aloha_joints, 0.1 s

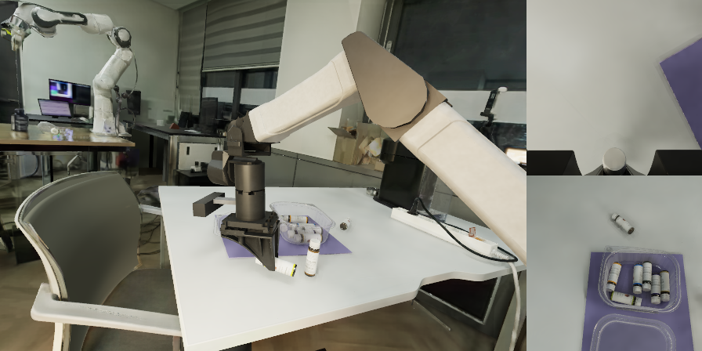R joints 34 142 113 -67 4 -25, 350 202 45, -6 -12 -99, 86 -51 1, 20. Camera -80 371 307, 94 -28 -20, -26 -96 12
[0.597, 2.483, 1.971, -1.175, 0.063, -0.437, 0.27]

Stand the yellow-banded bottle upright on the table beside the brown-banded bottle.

[0.575, 2.229, 1.711, -0.883, -0.036, -0.442, 0.19]
